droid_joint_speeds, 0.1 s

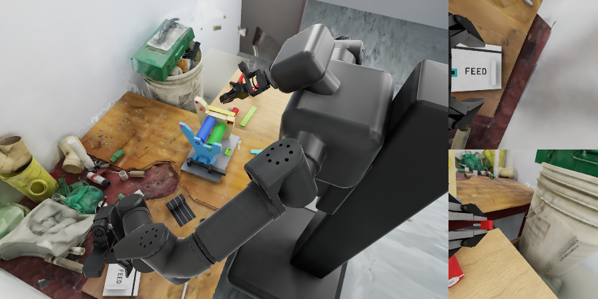R joints 11 -59 16 -94 -114 16 -1, 432 -339 61, 72 41 -55, -26 -57 -78, 16. L joints -66 58 -98 -84 162 -65 74, 397 531 84, -17 48 -86, 89 44 7, 85. Camera -1 540 1028, 25 -52 -82, -90 -44 0

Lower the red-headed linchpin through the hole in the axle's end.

[-0.07, -0.02, 0.14, 0.13, 0.65, -0.03, 0.74, 1.00, 0.00, 0.00, 0.00, 0.00, 0.00, 0.00, 0.00, 0.21]
